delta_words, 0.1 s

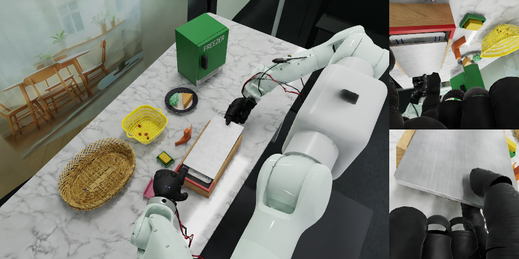R 120 1011 730, -80 3 -59, -1 -100 -3, 3, tips 14 -135 192, 6 -149 183, -9 -130 105, 7 -131 92, 23 -123 99. L -50 925 421, 28 92 28, -13 -26 96, 58, tips -44 110 208, -44 184 193, -21 130 100, -12 126 86, 11 123 92. Camera 1079, 0 82 57, 100 0 0

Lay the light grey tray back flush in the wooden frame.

R right 1 down 2 tipaway 0 close 3t500500500 L right 0 open 1t500501500i500500500
